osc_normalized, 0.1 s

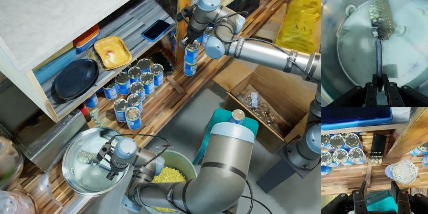R 689 -115 304, 29 3 -96, 13 -99 1, 52. L 463 477 47, 20 22 -95, 44 -89 -12, 16. Camera 26 530 1263, 41 -30 -86, -60 -80 0

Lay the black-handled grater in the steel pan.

[0.000, 0.000, 0.000, 0.000, 0.000, 0.000, -0.19, 0.002, 0.001, -0.016, 0.000, 0.000, 0.000, 1.00]
